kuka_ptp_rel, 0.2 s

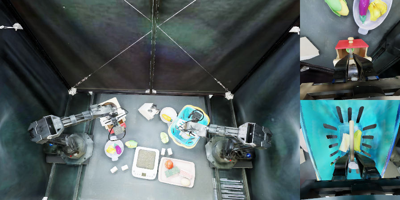R joints -19 -9 41 -15 62 114, 123 -240 84, 20 -15 -97, -56 -83 1, 14. L joints 32 -9 31 0 66 92, 157 223 119, 0 0 -100, -47 89 0, 10. Camera -213 14 1235, 43 -1 -90, 2 -100 2

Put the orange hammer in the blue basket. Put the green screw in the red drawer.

R: PTP_REL {A1 -0.07, A2 0.27, A3 0.10, A4 -0.06, A5 -0.38, A6 0.03}
R: GRIP(0.0)
L: PTP_REL {A1 0.15, A2 0.38, A3 0.66, A4 0.02, A5 -1.04, A6 0.14}
L: GRIP(0.0)
